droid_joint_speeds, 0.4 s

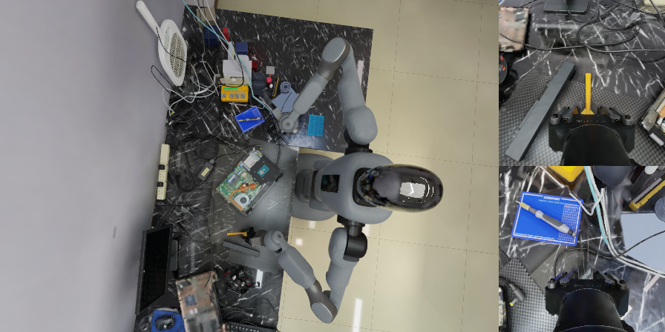R joints 20 21 -95 125 150 21 64, 319 -320 12, 17 -17 -97, -72 -69 0, 25. L joints 78 -25 -8 -121 -97 21 -58, 423 341 13, 56 14 -82, 23 -97 -1, 27. Camera 415 42 1419, 1 -7 -100, -99 -14 0

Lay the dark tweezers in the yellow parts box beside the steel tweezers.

[0.00, 0.00, 0.00, 0.01, 0.00, 0.00, 0.01, 0.81, 0.00, 0.00, 0.01, 0.00, 0.01, -0.02, 0.01, 0.79]
